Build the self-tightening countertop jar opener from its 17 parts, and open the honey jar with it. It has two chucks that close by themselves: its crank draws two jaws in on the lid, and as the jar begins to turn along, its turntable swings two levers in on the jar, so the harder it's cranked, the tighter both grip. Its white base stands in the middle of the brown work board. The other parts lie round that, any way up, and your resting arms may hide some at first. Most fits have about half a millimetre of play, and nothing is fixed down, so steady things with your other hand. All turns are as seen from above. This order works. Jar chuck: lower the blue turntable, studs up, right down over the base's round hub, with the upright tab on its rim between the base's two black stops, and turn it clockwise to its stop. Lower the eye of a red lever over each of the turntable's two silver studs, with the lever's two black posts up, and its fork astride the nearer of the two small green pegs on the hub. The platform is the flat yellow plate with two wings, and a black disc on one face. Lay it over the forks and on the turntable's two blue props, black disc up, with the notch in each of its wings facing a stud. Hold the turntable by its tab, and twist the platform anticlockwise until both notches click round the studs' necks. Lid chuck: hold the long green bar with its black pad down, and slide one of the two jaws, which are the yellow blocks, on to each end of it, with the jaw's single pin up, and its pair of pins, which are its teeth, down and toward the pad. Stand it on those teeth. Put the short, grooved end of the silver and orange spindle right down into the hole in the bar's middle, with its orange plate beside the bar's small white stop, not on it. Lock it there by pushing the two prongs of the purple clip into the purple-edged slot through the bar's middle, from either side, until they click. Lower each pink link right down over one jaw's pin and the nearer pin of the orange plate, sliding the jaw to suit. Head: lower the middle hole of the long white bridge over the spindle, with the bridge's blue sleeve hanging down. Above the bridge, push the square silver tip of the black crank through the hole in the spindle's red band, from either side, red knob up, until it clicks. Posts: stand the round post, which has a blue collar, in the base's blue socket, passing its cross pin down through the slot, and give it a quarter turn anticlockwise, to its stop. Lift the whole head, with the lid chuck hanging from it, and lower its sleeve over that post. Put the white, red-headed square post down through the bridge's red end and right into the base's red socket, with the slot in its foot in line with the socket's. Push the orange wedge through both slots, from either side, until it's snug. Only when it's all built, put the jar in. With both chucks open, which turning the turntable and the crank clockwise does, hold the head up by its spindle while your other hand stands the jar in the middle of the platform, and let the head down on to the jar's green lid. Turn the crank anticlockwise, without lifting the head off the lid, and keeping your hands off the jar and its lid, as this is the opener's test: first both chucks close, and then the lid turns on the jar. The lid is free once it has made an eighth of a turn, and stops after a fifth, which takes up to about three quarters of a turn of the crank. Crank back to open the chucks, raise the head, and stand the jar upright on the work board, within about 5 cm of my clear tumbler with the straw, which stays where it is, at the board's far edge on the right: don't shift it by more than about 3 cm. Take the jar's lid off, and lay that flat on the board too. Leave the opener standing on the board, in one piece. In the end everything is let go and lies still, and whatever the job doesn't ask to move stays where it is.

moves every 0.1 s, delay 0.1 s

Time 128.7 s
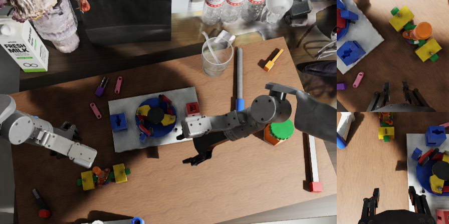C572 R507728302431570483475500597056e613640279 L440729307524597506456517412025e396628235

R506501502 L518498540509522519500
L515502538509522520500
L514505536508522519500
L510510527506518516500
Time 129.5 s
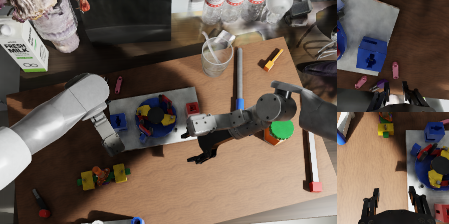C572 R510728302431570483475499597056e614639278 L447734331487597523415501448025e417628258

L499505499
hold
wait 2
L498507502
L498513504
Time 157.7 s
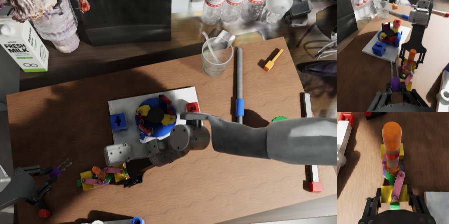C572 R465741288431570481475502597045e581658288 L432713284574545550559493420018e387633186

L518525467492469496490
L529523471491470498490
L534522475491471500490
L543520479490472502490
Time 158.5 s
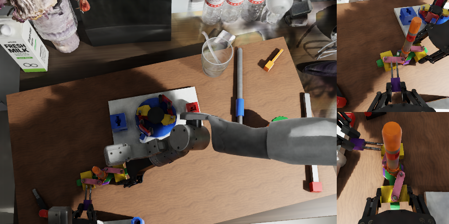C572 R465741288431570481475502597045e581658288 L448733268509562578599489497018e387640189

L537510498491482505490e532572543
L524505502495490502490e523543522
L509503506498496501490
L501501505
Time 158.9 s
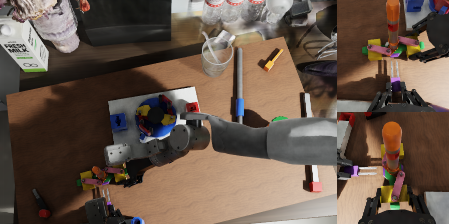C572 R465741288431570481475502597045e581658288 L460739267485572568597499523018e396666206

L501500503
L501499502
L501498502
L501498502
L501498502
L501499501
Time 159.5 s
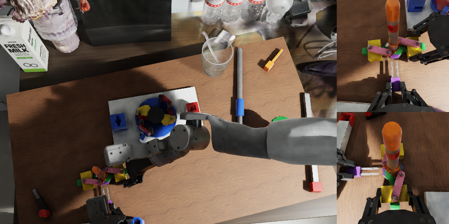C572 R465741288431570481475502597045e581658288 L460739268484572568597500524018e397668205

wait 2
L501498502501499500490
L502497504501498501490
L500500503e506513480
L498502501
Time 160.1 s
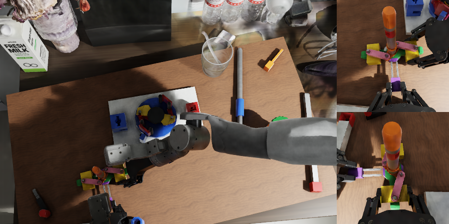C572 R465741288431570481475502597045e581658288 L460738269483571569597500525018e398671201

L498501503
L498501503
L498501504e501502492
L498500504e502503490
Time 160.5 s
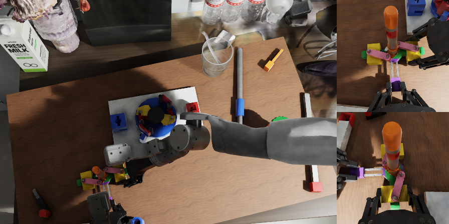C572 R465741288431570481475502597045e581658288 L460739270482571568597500525018e399672200

L498500504
L498500506
L498499505
L498499503
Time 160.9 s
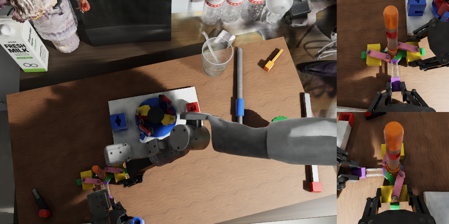C572 R465741288431570481475502597045e581658288 L460739271482571568597500525018e399673197

L499499502
L499499502
L499499502
L499499502
L499499502
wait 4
L499500503
L499500506
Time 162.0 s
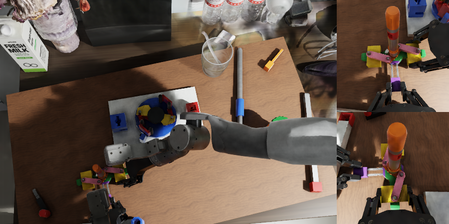C572 R465741288431570481475502597045e581658288 L459739271482571568597500525018e399673197

L499499506
L499499506
L499500507e503504493
L499500506e503505491
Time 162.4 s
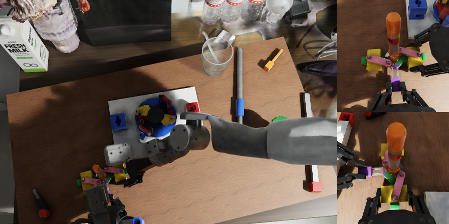C572 R465741288431570481475502597045e581658288 L459739274482571568597501525018e399673198

L500501504
L500500505
L500500505
L499500506
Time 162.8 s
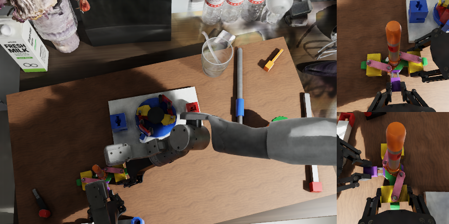C572 R465741288431570481475502597045e581658288 L458739276482571568597500525018e400674196

L499500507e503504494
L500500505e504505492
L500501503
L500501503
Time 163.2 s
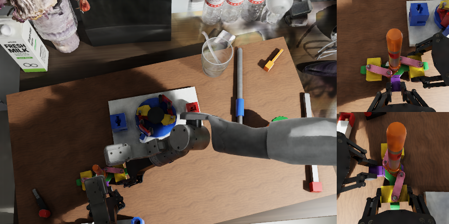C572 R465741288431570481475502597045e581658288 L457739278482571568597500525018e401675195

L500500503
L500500504
L500500505e504505494
L500500505e504505493
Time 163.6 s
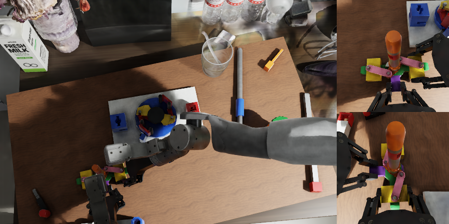C572 R465741289431570482475501597045e581658288 L457739279482571568597501525018e402676195

R500500497 L499500504
R500500496 L499500505
R500500496 L499500504
R500500495 L500500500
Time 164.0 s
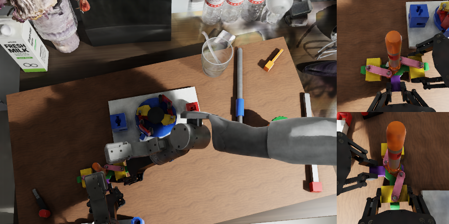C572 R465741290431570482476501597045e581658288 L458739280482571568597500525018e403677194

R499500495
R499500495
R499500495
R499500495
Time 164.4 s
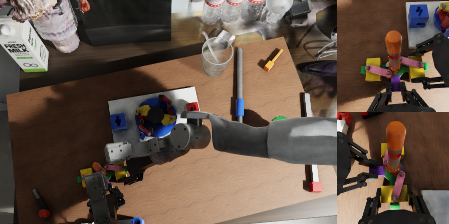C572 R465741290431570482476501597045e581658288 L458739280482571568597500525018e403677194

R499500495 L500500498
R499500495 L501500496
R499500495 L501500494
R500500497 L502500493
R500500498 L502500495
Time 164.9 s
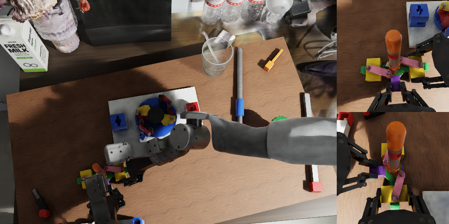C572 R465741289431570481475501597045e581658288 L458739279482571568597500525018e403677193

L502500497e502502493
L501500498e502502493
L501500498
L502500499
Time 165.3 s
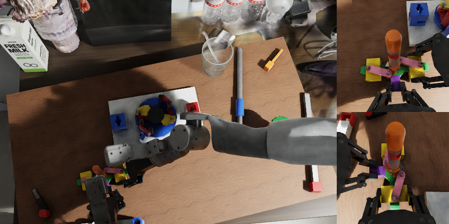C572 R465741288431570481474502597045e581658288 L458739278482571568597500525018e403677192

L502500499
hold
hold
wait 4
R500500501500500500518 L500500500499501500514
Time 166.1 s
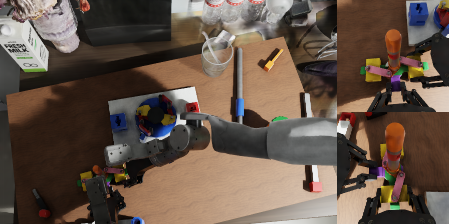C572 R465741288431570481474502597045e581658288 L458739278482571568597500525018e403678192

R500500501500500500518 L500500500499501500507
R500500501500500500514
L498502499
L498502499
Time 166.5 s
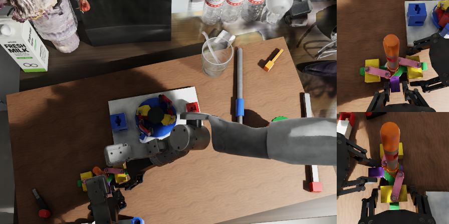C572 R465741288431570481475502597061e581658288 L458738278483571568597500525025e403677192

L499502499
hold
R505494501 L501495494
R511489503 L502488488
R521480507500502500500 L503485477505503498516
R527474509500503500500 L502486469509506496516e483471468
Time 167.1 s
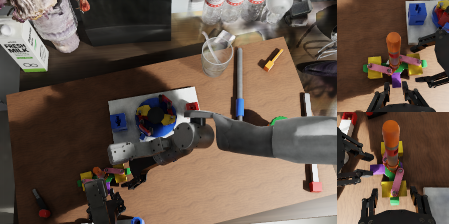C572 R468738289431570480475502597061e585656288 L458735276483570570597500524027e401673190

R540471516501506499500 L482490470513514496510e467434468
R550472521501508499500 L464488480518520496500
R554474526501509499500e550484476 L444487490514525503500
R554475525501509499500e546486472 L437486497510527508500
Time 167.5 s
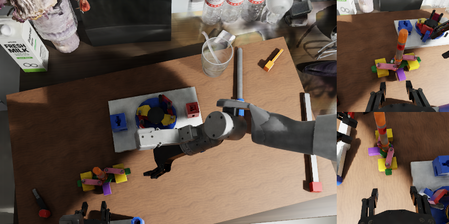C572 R485728296431571487483502599061e601648284 L451728268506552585599490500040e391648181

R555476525501510500500 L433482506506528511500
R556478525500509499500 L434483509501529513500
R555477526501509499500 L438480513497528514500
R555477527502509499500 L442481514492527514500
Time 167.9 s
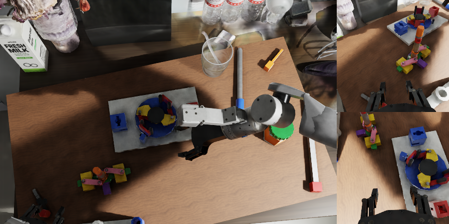C572 R508719306431572496496503600061e618641273 L428722267536551578590502457040e388617183

R555478526501509499500 L457481518487525513500
R555478527501509499500e521490469 L467482523484522512500
R556478528501510499500e518491470 L492486523495520511500
R558480528501511499500 L511492522507518510500
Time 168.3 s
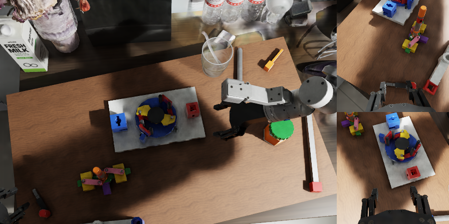C572 R529711317432573504508502600061e628635262 L412716272549571550568504427040e390610183

R549483524501509499500 L523500505514519507500
R541484521501508499500 L524501497521520505500
R528488515501507499500 L523505489522521504500
R521492511501507499500 L523505488521521504500
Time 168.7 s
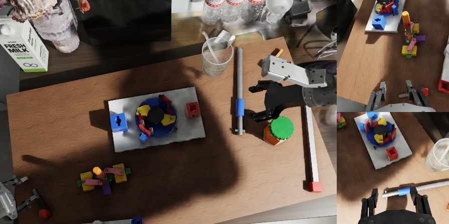C572 R548705326434574513520501598061e633632254 L419715275555566551542531415040e389615183

R510495505500504500500 L521505490521521504500
R503497503 L520504491521521503500
R500498502 L519503493521521502500
R500498501 L518503493521521503500
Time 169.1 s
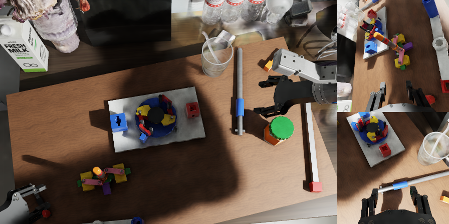C572 R552703328435574516525501597061e634631252 L428717271567554550511560421040e388622183

L517503494521521503500
L518503494521522503500
L510501499512512501500
L503498503503502499500
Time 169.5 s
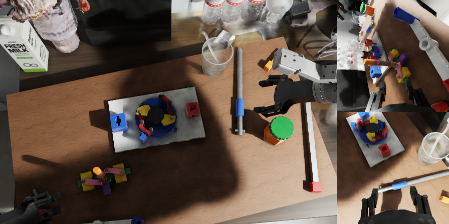C572 R552703328435574516525501597061e634631252 L435718268578546542485580442040e387631183

hold
hold
hold
L508501497509510502500
L515502494518521504500
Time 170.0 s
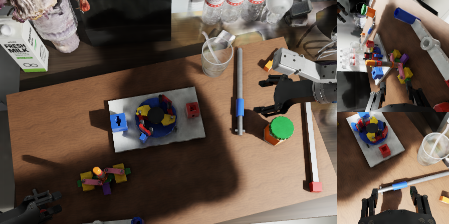C572 R551703328435574516525501597061e634631252 L436718268580545540482582446040e387634183

L517502496520523504500
L516501497520522505500
L516500496519523505500
L516501497519524506500
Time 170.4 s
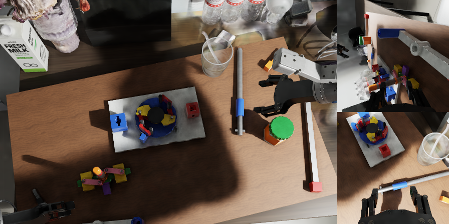C572 R551703328435574516525501597061e634631252 L442720265586543526462589475040e388642184

L516501498519524507500
L516500497518524507500
L517501495517525508500
L518501495517525510500
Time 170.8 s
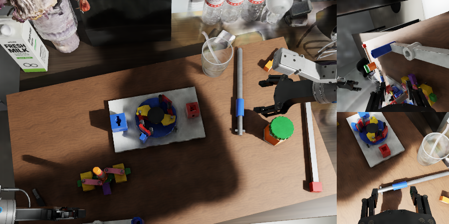C572 R551703328435574516525501597061e634631252 L448722262585552503449584519040e389650189

L518501495516525511500
L517501495516525512500
L517502495515525513500
L517502494514525514500e499494520
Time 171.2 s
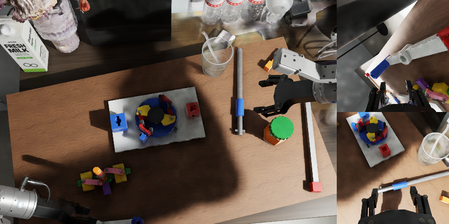C572 R551703328435574516525501597061e634631252 L454724260572569488448565555040e389652195

L516502494513524515500e499492523
L513503494513524518500
L514503494512523519500
L513504494512523520500
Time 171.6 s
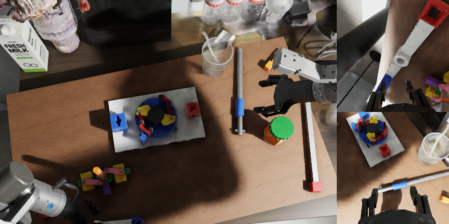C572 R551703328435574516525501597061e634631252 L459726258546587481457541581040e389649205

L510505495512522523500
L509505494511521524500
L508506494510520525500
L507508495509519525500
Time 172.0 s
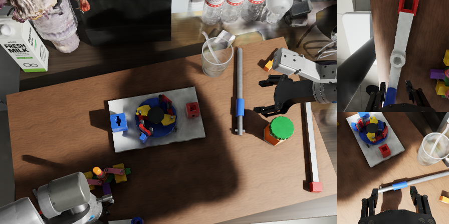C572 R551703328435574516525501597061e634631252 L464729256512598486473517595040e393638226

L493509500510516529500e574428587
L486509502511515530500e585441576
L482512503509511524500e570460553
L483515504506507516500e551478532
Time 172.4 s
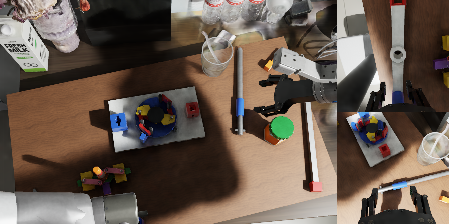C572 R551703328435574516525501597061e634631252 L466732255484599494486504599040e410622251

L491509503502504506500
L497503500
hold
hold
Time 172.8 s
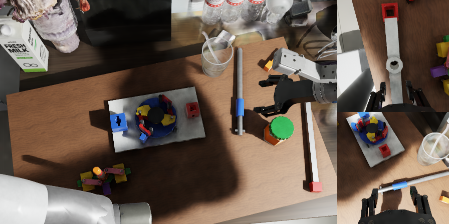C572 R551703328435574516525501597061e634631252 L463735255474597498491500600040e421617258

hold
L499508501
L498514501
L497513498e512498506
L498510498e513494506
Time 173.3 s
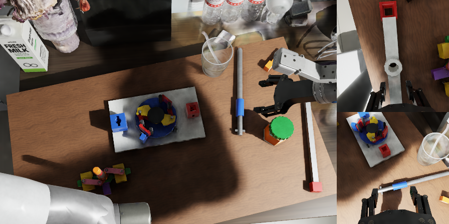C572 R551703328435574516525501597061e634631252 L463738255475597498491500600040e421619259

L496508501
L497508500
L497508500
L498504500
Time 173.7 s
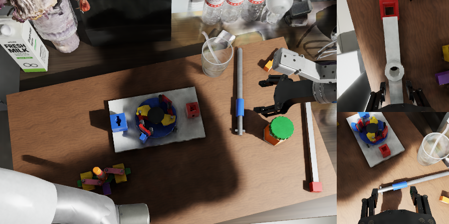C572 R551703328435574516525501597061e634631252 L462742256474597498491499600040e424618261

L499504499
L499506499e504501502
L499506499e504501502
L498503500500499500473
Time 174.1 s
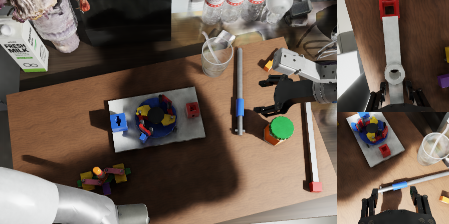C572 R551703328435574516525501597061e634631252 L461744255474597498491500600040e425619261

L499501500500499500473
L499501499500499500483
L500501499500500500489
L500501499500500500489
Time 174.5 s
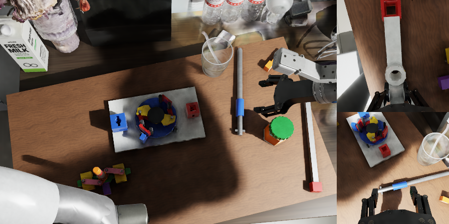C572 R551703328435574516525501597061e634631252 L461744255474597498491499600024e425619261

L500500499500500500489
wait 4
L500492500
L500484500
L501473501498497494490
L502467501497494487490
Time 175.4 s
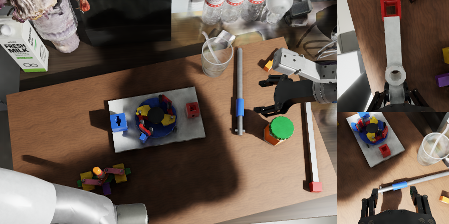C572 R551703328435574516525501597061e634631252 L461740255476597497490501600024e423615258

L502462506496491479490
L502460507494489474490
L501461510494488473490e443493432
L502464511494488473490e448512435
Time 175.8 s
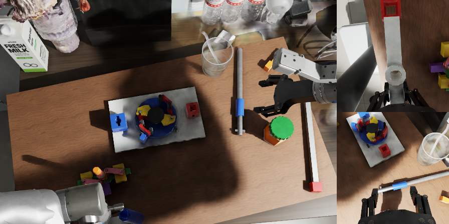C572 R551703328435574516525501597061e634631252 L463725256509599488481513597024e406604239

L504468513495487471490
L504469515496488471490
R497500499501498503489 L503470515497489471490
R495499498503497506489 L503471516498490471490e481535461
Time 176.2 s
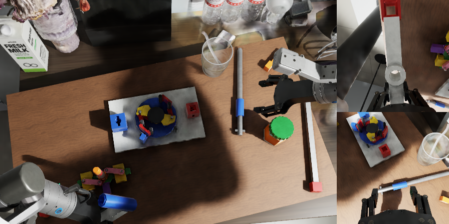C572 R551702328434573516524500597060e634631252 L466711260551585486476530592024e391611216

R488498493504494510492 L504472515499490471490e486536467
R481497488504492514500 L505472515500490470490
R467493480505490519500 L505472515502491470490
R455490474507488522500 L503473516504491471490
